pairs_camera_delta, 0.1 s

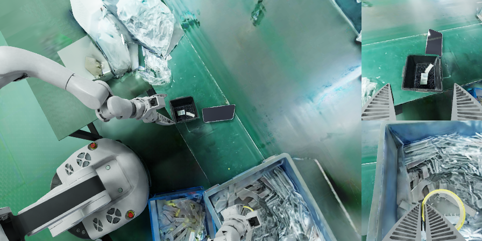R 254 366 1053, 37 -2 93, 38 92 -14, 5. L -55 -49 1132, 53 -3 84, 27 95 -14, 119. Camera 1247, 1 -15 -99

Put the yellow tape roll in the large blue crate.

R: position x=+7 y=+9 z=+35 rotation rx=+0.1 ry=+0.0 rz=+0.2 grip=-5 | L: position x=+0 y=+0 z=+0 grip=+1
